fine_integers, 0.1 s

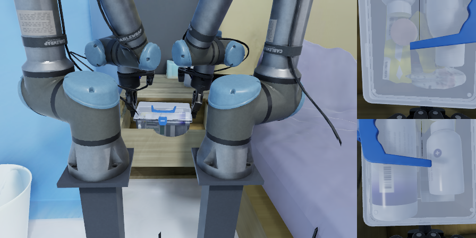R 335 -123 -2, 2 15 -99, 100 -8 1, 0. L 345 110 -2, 10 -7 -99, -99 6 -10, 0. Camera -564 15 376, 91 -8 -40, -7 -100 4
33509,-12280,-232,-22313,-20652,-1791,12,34472,10976,-176,-21254,22703,-1817,47

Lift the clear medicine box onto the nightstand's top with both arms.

33743,-12093,1571,-22265,-20656,-1948,27,34736,10560,1614,-21237,22759,-1962,1
